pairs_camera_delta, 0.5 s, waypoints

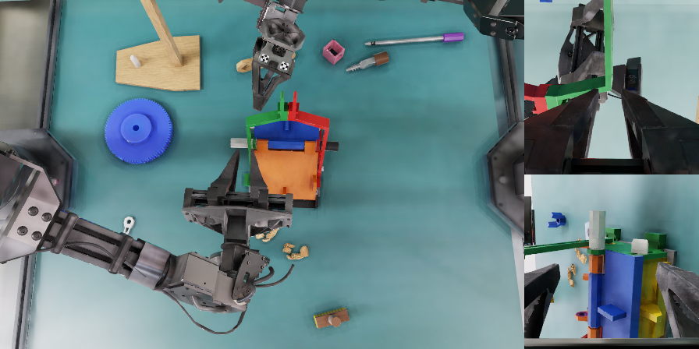R -6 -129 737, -37 84 40, 1 -42 91, 70. L -26 -24 674, 7 -89 44, -100 -5 6, 14. Camera 792, -5 -22 -97

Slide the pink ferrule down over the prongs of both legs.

R: position x=+0 y=+0 z=+0 rotation rx=+0.1 ry=-0.1 rz=+0.0 grip=+1 | L: position x=+2 y=+4 z=-1 rotation rx=+0.1 ry=-0.6 rz=+0.5 grip=-1
